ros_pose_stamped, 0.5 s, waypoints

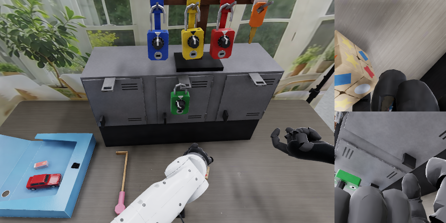R 470 -363 248, 97 7 -21, 7 -100 0, 20, tips -31 -140 196, -20 -157 192, -16 -120 109, -5 -119 103, 9 -115 89. L 448 -126 34, -16 5 -99, 94 -29 -17, 49, tips -47 143 180, -29 196 180, -9 140 101, 4 137 77, 16 137 66. Camera 78 -9 697, 73 0 -69, 0 -100 0
right_pose: {position: {x: 0.4705, y: -0.3634, z: 0.2482}, orientation: {x: -0.778, y: -0.028, z: -0.627, w: 0.023}}
right_gripper: {position: 0.0200}
right_thumb: {thumb_x: -0.0309, thumb_y: -0.1401, thumb_z: 0.1960}
right_index: {index_x: -0.0195, index_y: -0.1573, index_z: 0.1925}
right_middle: {middle_x: -0.0159, middle_y: -0.1198, middle_z: 0.1091}
right_ring: {ring_x: -0.0049, ring_y: -0.1189, ring_z: 0.1030}
right_little: {little_x: 0.0089, little_y: -0.1151, little_z: 0.0892}
left_pose: {position: {x: 0.4478, y: -0.1260, z: 0.0335}, orientation: {x: -0.800, y: -0.594, z: 0.051, w: 0.067}}
left_gripper: {position: 0.0489}
left_thumb: {thumb_x: -0.0471, thumb_y: 0.1432, thumb_z: 0.1797}
left_index: {index_x: -0.0292, index_y: 0.1959, index_z: 0.1800}
left_middle: {middle_x: -0.0087, middle_y: 0.1397, middle_z: 0.1015}
left_ring: {ring_x: 0.0044, ring_y: 0.1369, ring_z: 0.0769}
left_little: {little_x: 0.0158, little_y: 0.1368, little_z: 0.0657}

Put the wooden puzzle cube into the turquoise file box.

right_pose: {position: {x: 0.4705, y: -0.3633, z: 0.2482}, orientation: {x: -0.777, y: -0.029, z: -0.628, w: 0.023}}
right_gripper: {position: 0.0230}
right_thumb: {thumb_x: -0.0301, thumb_y: -0.1407, thumb_z: 0.1957}
right_index: {index_x: -0.0191, index_y: -0.1564, index_z: 0.1920}
right_ring: {ring_x: -0.0049, ring_y: -0.1189, ring_z: 0.1029}
right_little: {little_x: 0.0090, little_y: -0.1150, little_z: 0.0894}
left_pose: {position: {x: 0.4459, y: -0.1248, z: 0.0773}, orientation: {x: -0.800, y: -0.594, z: 0.054, w: 0.069}}
left_gripper: {position: 0.0239}
left_thumb: {thumb_x: -0.0472, thumb_y: 0.1432, thumb_z: 0.1797}
left_index: {index_x: -0.0294, index_y: 0.1961, index_z: 0.1801}
left_little: {little_x: 0.0157, little_y: 0.1370, little_z: 0.0655}
